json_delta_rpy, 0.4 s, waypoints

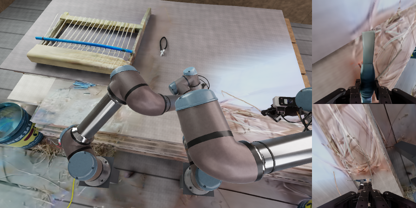R 290 -546 393, 20 31 -93, -84 54 0, 2. L 441 -351 82, -45 -46 -77, -52 -57 64, 31. Camera -82 -45 1107, 47 2 -88, 7 -100 1

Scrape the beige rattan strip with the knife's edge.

{"right": {"position": {"x": 174.7, "y": 56.7, "z": 20.2}, "rotation": {"roll": 3.6, "pitch": -2.0, "yaw": 11.0}, "grip": 0.00}, "left": {"position": {"x": -65.5, "y": 73.4, "z": 19.1}, "rotation": {"roll": -0.2, "pitch": 0.2, "yaw": 15.4}, "grip": 0.00}}
